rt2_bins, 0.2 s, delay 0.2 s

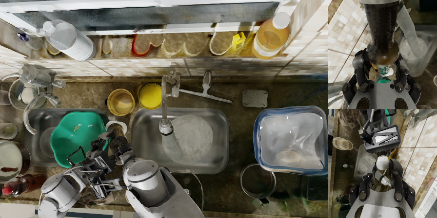R 391 80 378, 22 51 -83, 86 30 41, 34. L 429 129 267, 67 -63 -39, -73 -49 -48, 70. Camera 450 -194 1290, 9 16 -98, 3 -99 -16

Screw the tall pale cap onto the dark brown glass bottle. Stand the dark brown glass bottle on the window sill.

0 128 128 127 139 174 54 206 128 128 128 128 128 128 192
